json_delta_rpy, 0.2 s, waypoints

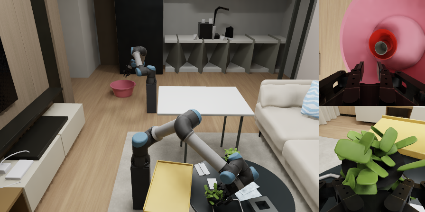R 483 -1255 -544, -82 -23 -53, -26 96 0, 78. L -468 1482 -734, -49 -17 -86, 82 25 -52, 26. Camera 172 -2320 619, -2 89 -45, 100 2 0

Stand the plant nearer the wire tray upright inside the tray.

{"right": {"position": {"x": 74.4, "y": -43.8, "z": -2.8}, "rotation": {"roll": -0.2, "pitch": 1.6, "yaw": 15.4}, "grip": 0.44}, "left": {"position": {"x": 0.0, "y": 0.0, "z": 0.1}}}
